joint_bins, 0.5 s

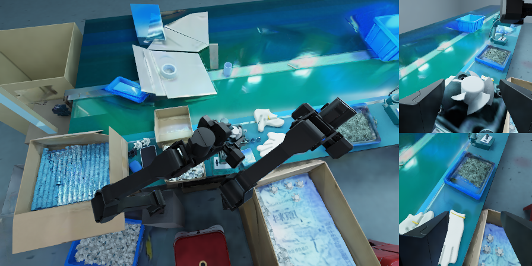R joints -60 77 102 -65 0 1, 167 -460 380, 38 -67 -63, -87 -49 -1, 56. L joints -67 64 73 -26 -11 -3, 172 -159 378, 54 -79 -29, -83 -56 0, 60. Camera -123 -30 966, 46 -2 -89, -6 -100 -1

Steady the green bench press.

128 128 128 128 128 128 166 128 128 121 134 128 128 179
